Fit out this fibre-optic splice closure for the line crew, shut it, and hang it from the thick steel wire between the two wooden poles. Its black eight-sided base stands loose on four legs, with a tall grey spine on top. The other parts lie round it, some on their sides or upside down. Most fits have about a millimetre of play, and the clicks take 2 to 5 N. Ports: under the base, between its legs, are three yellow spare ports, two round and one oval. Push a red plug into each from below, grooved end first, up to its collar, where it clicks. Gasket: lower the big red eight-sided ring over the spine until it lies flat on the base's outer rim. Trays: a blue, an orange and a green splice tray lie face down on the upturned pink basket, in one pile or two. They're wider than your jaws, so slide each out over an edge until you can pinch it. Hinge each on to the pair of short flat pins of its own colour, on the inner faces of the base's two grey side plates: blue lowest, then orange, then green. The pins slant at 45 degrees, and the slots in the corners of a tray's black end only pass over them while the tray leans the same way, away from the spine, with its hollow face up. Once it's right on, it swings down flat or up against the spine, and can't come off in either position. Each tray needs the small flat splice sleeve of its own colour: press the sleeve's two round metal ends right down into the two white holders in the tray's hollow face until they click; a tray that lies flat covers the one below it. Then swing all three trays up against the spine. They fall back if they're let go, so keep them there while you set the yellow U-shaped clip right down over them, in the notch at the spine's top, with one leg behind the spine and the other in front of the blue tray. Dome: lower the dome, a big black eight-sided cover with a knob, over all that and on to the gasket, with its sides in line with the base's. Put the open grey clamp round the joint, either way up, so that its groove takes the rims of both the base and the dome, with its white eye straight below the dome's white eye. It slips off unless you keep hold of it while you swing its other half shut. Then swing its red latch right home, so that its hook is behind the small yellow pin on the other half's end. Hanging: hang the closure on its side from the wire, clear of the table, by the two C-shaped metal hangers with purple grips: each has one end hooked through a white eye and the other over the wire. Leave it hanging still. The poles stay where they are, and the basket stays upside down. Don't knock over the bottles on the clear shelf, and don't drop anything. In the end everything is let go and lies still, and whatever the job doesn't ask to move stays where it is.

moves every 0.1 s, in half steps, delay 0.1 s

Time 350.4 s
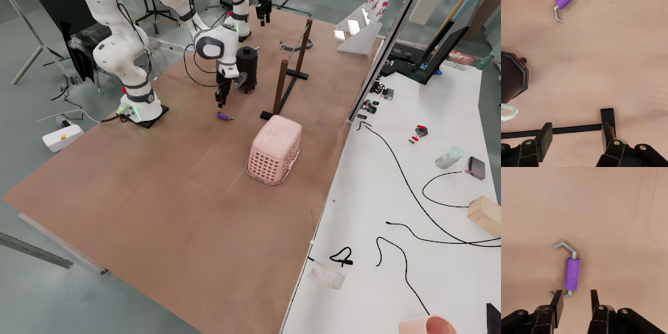C555 R474696485490598483466481408036e397549487 L530648609519597486550503587058e487546729

R504550500499520493500 L533498566501492503500
R504538497500514496500 L521496550
R505512498499506497500 L515500538501498503500
R504498500 L514500531502496501500
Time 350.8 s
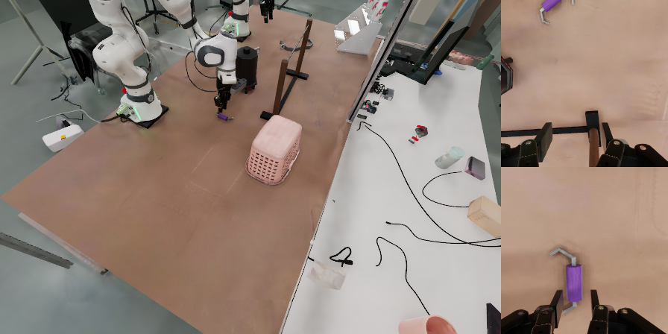C555 R474703485491598484455481413036e403551484 L535648619518598488546503589058e486547736

R504498502 L516500536
L512498530500498500500
L511500525
L511500518500498500500
